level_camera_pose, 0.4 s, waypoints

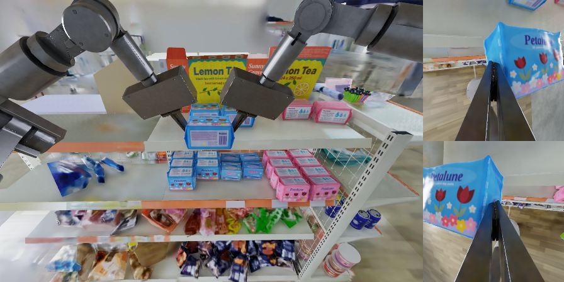R 66 260 470, -36 88 30, 93 34 12, 0. L -81 257 472, 37 88 30, 93 -35 -11, 0. Base. Head 0 33. Camera 733, 0 55 84, 100 0 0
R517565368464588530593534512000 L480564368537588530593465489000 B500500500 E500500

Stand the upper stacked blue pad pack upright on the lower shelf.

R515591366464589529593534512000 L478591367536589529593465490000
